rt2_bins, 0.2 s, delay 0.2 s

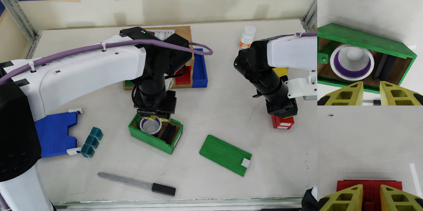R 293 -341 59, -9 -66 -74, -99 12 0, 17. L 253 37 103, 0 -5 -100, -19 -98 5, 16. Camera -41 14 619, 54 4 -84, -1 -100 -5

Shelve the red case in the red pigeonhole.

0 130 129 135 128 127 128 212 128 128 128 128 128 128 212
